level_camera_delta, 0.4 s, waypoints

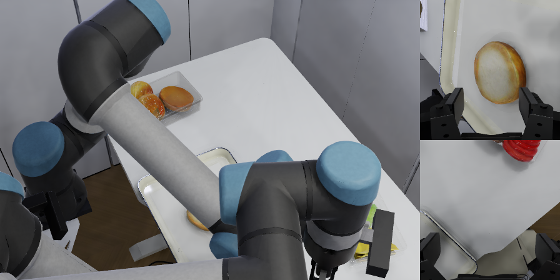R 175 818 397, 3 100 0, -29 1 -96, 85. L 54 1060 672, -54 66 52, 47 75 -47, 50. Camera 1157, 0 77 64, 100 0 0

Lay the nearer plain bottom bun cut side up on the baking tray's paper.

R500500500 L511456489500500500501
